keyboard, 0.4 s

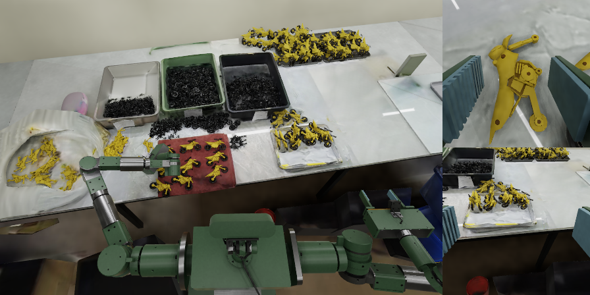R 515 775 298, 1 39 92, 100 -4 1, 86. L -409 1099 615, -69 66 29, 39 -1 92, 49. Camera 1136, -1 85 53, 100 1 0

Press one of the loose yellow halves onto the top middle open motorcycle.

L> a1 f20 s1 x9
